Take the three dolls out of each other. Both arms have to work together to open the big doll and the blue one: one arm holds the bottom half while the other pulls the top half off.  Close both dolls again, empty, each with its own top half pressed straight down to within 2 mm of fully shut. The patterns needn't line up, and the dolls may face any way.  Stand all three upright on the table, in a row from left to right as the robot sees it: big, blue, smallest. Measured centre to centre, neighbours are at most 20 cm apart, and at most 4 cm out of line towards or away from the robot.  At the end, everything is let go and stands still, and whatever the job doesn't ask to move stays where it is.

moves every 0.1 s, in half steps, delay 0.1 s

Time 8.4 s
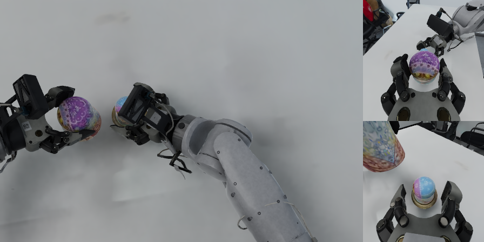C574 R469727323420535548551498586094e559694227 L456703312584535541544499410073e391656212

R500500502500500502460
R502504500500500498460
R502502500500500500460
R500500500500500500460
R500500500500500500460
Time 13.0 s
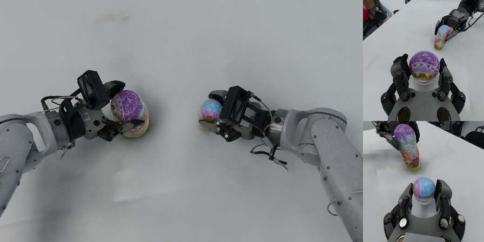C574 R512731322413534536538498593055e591690229 L478724322585533542544499410073e410667228

L497504495e493488505
L497498495
L497498495
hold
hold
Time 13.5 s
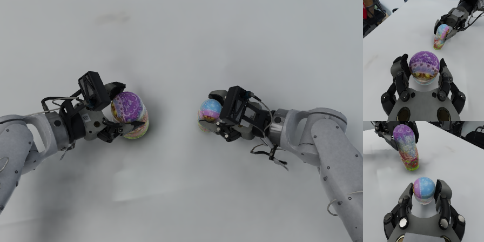C574 R512731322413534536538498593055e591690229 L478725321584535541544499410073e409665228

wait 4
L499480496
L498462489
L497476477
L497504467
L498524473
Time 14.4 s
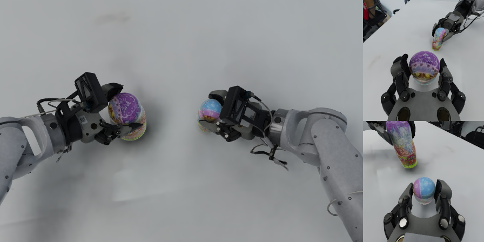C574 R512731322413534536538498593054e591690229 L477721317584535542545499411073e404664225

L501524488
L502514498
L504504501
hold
hold
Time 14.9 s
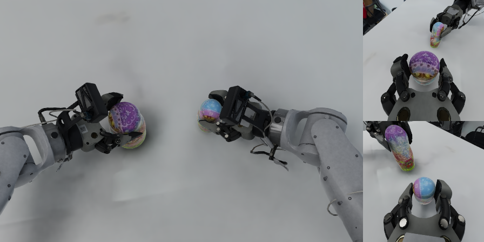C574 R512731322413534536538498593054e591690229 L476724316584535541544499410073e404665224

hold
R500500500500498500527 L502500500500500500516
R500500500500498500527 L500500498500500500516
R500500502500500500522 L500500500500500500513
R498496502500500502505
R498496502
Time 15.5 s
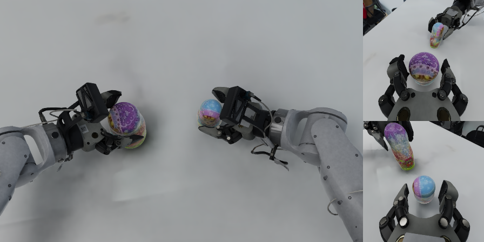C574 R513732322413535536537498593079e591690229 L477724316584535541544499410087e404664223

R498496502
hold
L500468500
L500436500498498502500
R500508500500500502500 L524408501496492507500
R500518498497500505500e512488513 L550400497495488511500
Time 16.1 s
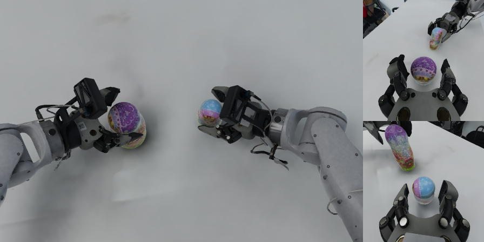C574 R512731322413534536538498593079e590690230 L477715316581540544548498413087e402662223

R503530497494502507500e511486517 L596440484495490511500
R509540498495502505500 L619490481493490513500
R509538498494502507500 L628540479492492510500
R503534497494502509500 L616566487494494509500e572558526
R500528498494502507500 L587574488495498505500e568556515
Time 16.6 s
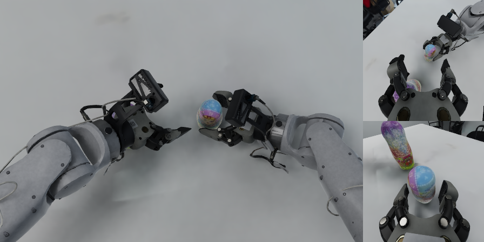C574 R513738322411528536539505592079e590688232 L501713315572549550557500418087e404663225

R498526498495502505500 L567562494
R498520498497502505500e496490518 L531534501
R499518496e500488518 L511514496
R505514497
R506506501
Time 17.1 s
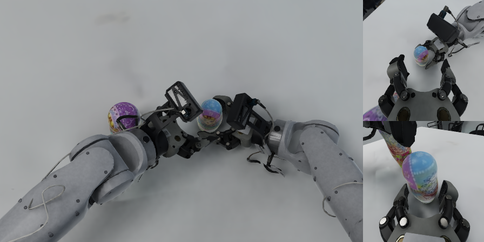C574 R513743321410525537540510591079e588687235 L512722314571551549557498418087e414671227

hold
hold
hold
hold
L512516513500500500486
R502500500 L523530524500500500486
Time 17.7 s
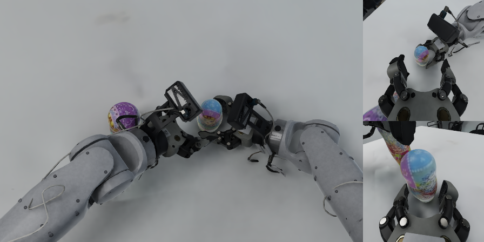C574 R513743322410525537540510591079e588687236 L513723314571551549558499418085e415671228

L532536530500500500491
L533536534
L527532526
Re508492510 L518524518
Re508492510 L508512510
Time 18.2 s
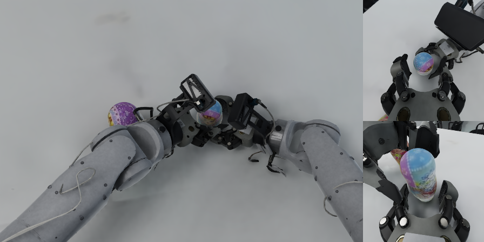C574 R513743322411525537541510591079e588687236 L520732322571551550558499419074e426673232

L503502505
hold
hold
hold
hold
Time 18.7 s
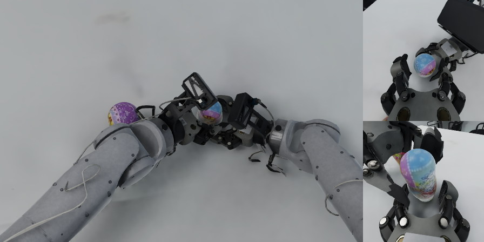C574 R513743321410525536540510591079e589686237 L520733322571551550558499419074e428673233

hold
hold
hold
R500498500500500502493 L502500500500500500460
R500498500500500502493 L502500500500500500460
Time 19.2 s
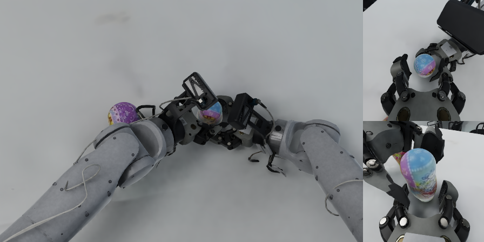C574 R513743322410525537540509591078e589686237 L520733322571551549558499419061e428673233

R500502500498500500495 L500500500500500500460
L500500500500500500460
L500492500500500500460
L500484500500500500460
L500486502
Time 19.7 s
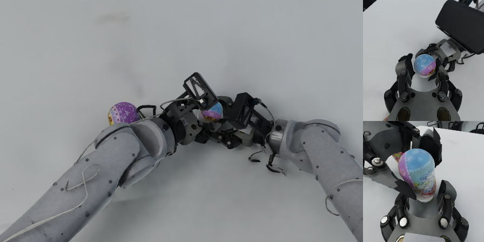C574 R513743322410525536540510591073e589686237 L521732322571551549557499418053e428673233

L497492503
L497496503
L498498502
hold
hold
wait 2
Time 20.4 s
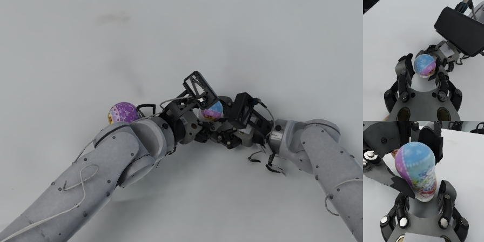C574 R513743322410525536540510591073e589686237 L520731322571551549558499418053e427673233

R500500500500500500460
R500500500500500500460 L500500500
R502500502502500500460
R502500500502500500460
R502500500500500500460 L500496498
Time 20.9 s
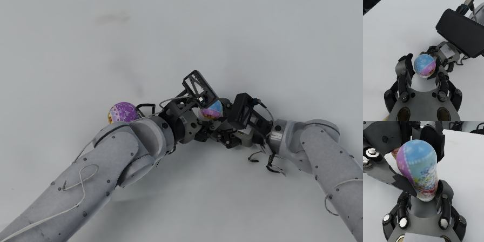C574 R513743321410525536540510591061e589685237 L520730322571550550558499419053e427673233

L500490498
Re508492508 L502480498
R503502503e510490508 L504472501
R508506502 L506458499
R508504502 L506448499
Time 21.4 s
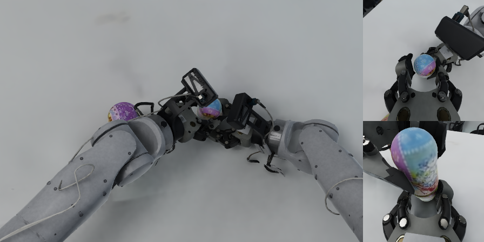C574 R514743322410525537540510591061e589684238 L521726321571551549557498418053e425671233

L499452506
R497500497 L499458506
R497498497 L497476503
L497490503
L497498503
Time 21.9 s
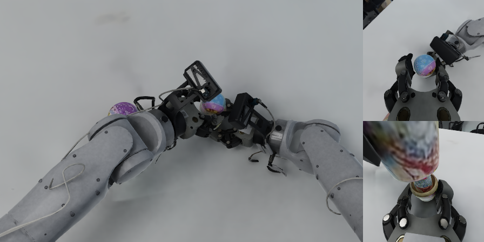C574 R513743322410525536540510591061e590684238 L521718322571551549557498418053e422670234

L499498504
L499498504
L499498504
R500502500500500500515 L483500486
R500504500500500500515 L464500469
R502494500496500481512 L442504446
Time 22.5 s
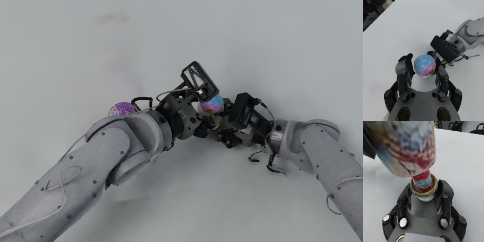C574 R514743322410525536540510591066e591684238 L518717320571550549558499418053e420669232

R500484498493500466500 L431504434
R503468497494498464500 L440504440
R503470495492498461500 L452502450
R502468498494498462500 L477500472
R502464500494496462500 L492502490
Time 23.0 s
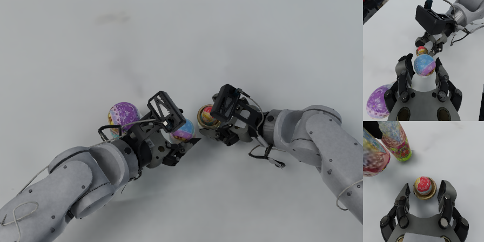C574 R514739321423554533542504591073e598681237 L504718307571551549558499418053e405668222

R502466500494498462500
R498468502494498464500
R496480499496496479500
R491488502
hold
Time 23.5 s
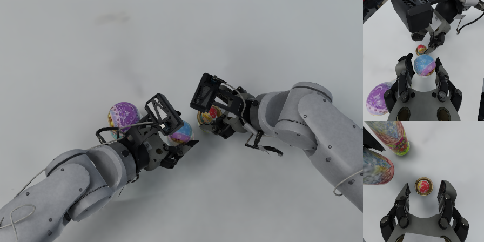C574 R514733322440575529541497591073e598677242 L504718307571551549558499418053e404668221

R498504498
hold
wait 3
R502500500500500500460
R502500498500500500460
R502500500500502500460
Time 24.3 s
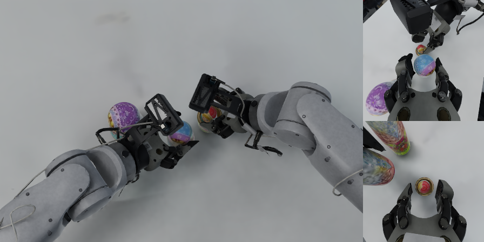C574 R514733321440575529540497592052e598677242 L504718307571551549558499418053e404668221

R502500500500502500460
R502500498500500500470
R502500500500500500471
R502486500500500500471
R500472500
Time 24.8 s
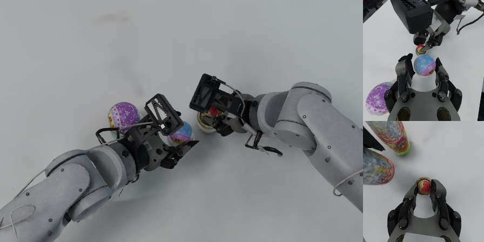C574 R514733321441575529540497591030e599676242 L504718307571551549558499418053e404668221

R500450502
R499436504
R499440506
R499452506
R499474504
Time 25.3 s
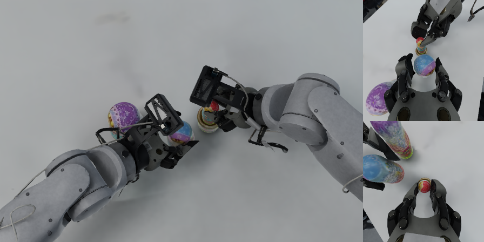C574 R514722321441575528540498591030e601674243 L504718307571551549558499418053e404668221

R499488504
R500496502
R500496502
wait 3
R528500504
R558500509
R595510515
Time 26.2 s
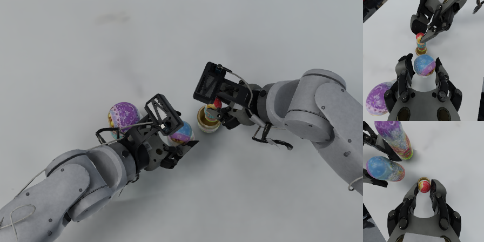C574 R517719322440575528540497592030e603673243 L504718307571551549558499418053e405668221

R613520517
R615540517 L517506516
R601554514 L534514532
R576560509 L555518549
R558558507 L565524557
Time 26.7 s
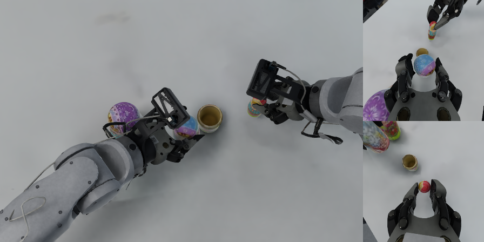C574 R544728326440575529540496591030e612670238 L510721313571551550558498419052e411670225

R531548501 L560526552
R515542497 L550528544
R499524496 L529530527
R497512495 L517530514
R497506497 L507520506
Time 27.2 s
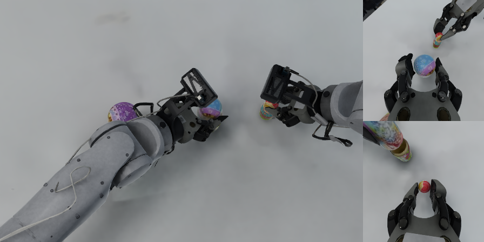C574 R548735327441575529541497591030e611671237 L520726322571550550558498419052e424672233

R497506497 L504508501
R497504495
R499504496
R498504498
hold
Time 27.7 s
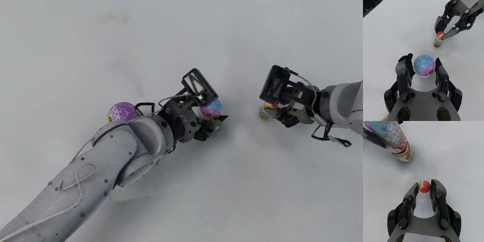C574 R548735326440575529541497591030e611671237 L520728322571551550558498419052e426672233

hold
L502506500
L502512500
L502518498
L500522498
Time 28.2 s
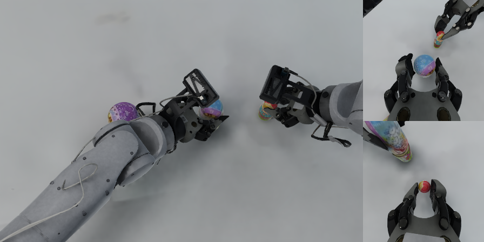C574 R548735326440575529541497591030e611671237 L521730323571550550558499419052e427673234

L501528496
L500530498
L499522496
L495518493
L495506493
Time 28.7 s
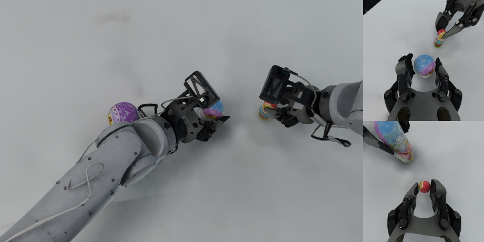C574 R547735326440575529541497591030e611671237 L521732323571549550558499418052e429673234

L495498493
L495500495
hold
hold
hold
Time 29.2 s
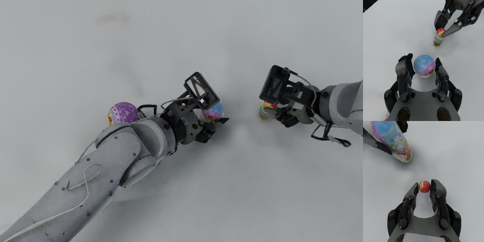C574 R547735326440575529541497591030e611671237 L521732322571550549557499418052e428673233

R500500498500500500540 L498502500500498500539
R500500498500500500540 L498502500500500500539
R500500500500500500540 L500500500498500500532
R501494504502500502525 L498500502500500502512
R501494504502500502511
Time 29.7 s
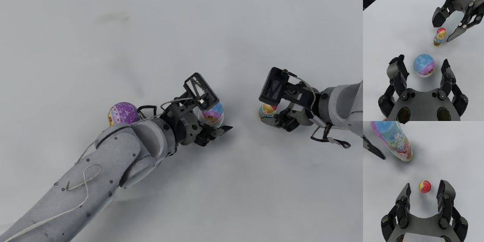C574 R548736326440575528540497591072e611672237 L521733322571551549558498418089e428673233

R499494504
R502496502
hold
hold
R510470494504502509500 L488474489
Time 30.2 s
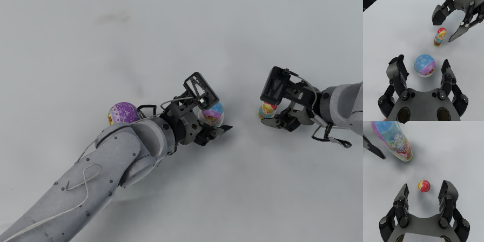C574 R548735326440575529540497591079e614671235 L521732322571551549558499418089e425672232

R521442488510502519500 L476446478
R549430472517506534500 L466418458
R565428455521506546500 L460406440
R570448450518506541500 L466418439
R561462454513506534500 L475436447
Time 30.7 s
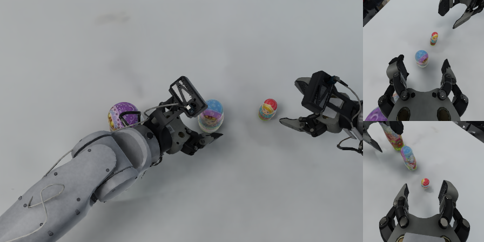C574 R557716320421545542545497589079e624668224 L512714312570551550558499419089e413669227

R533486470507504516500 L488468469e477502474
R515506487 L498490489e497508487
R499502496
hold
hold
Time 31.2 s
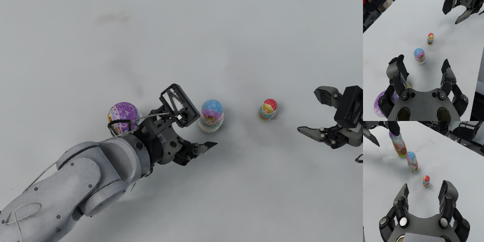C574 R562715316419538544547497588079e629665217 L510710308570551549558499418089e407668223

hold
hold
hold
hold
hold
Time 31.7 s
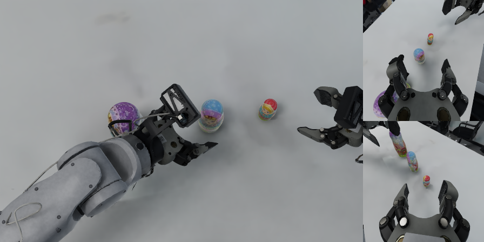C574 R562715316419538544547497588079e629665217 L511710308570551549558499418089e407668223

hold
hold
hold
hold
hold
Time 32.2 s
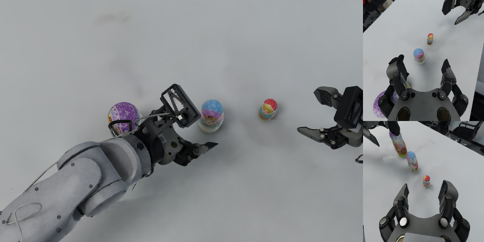C574 R562715316419538544547497588079e629665217 L511710308570551549558499418089e407668223

done
